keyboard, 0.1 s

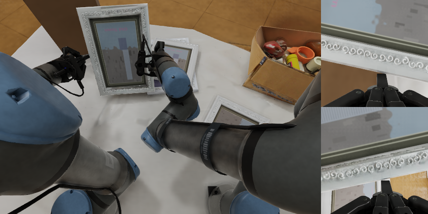R -31 533 502, -23 50 83, 16 -83 54, 0. L -320 533 482, 30 47 83, 24 81 -54, 0. Camera 745, -1 91 43, 100 1 0

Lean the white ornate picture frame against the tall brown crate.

R> a13 r1 w9 i1 q1 L> a13 r2 w4 i1 q1
